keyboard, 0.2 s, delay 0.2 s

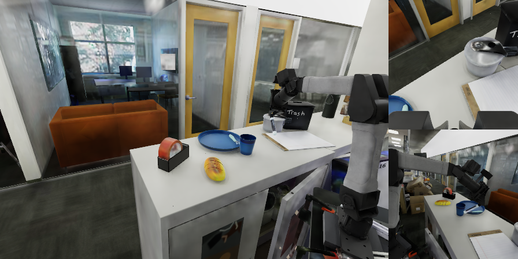R 394 266 908, 2 55 83, 99 13 -11, 14. Camera 434, 1 37 93, 100 -2 0

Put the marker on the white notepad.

> d21 f18 w8 k5 q1 l1 x14
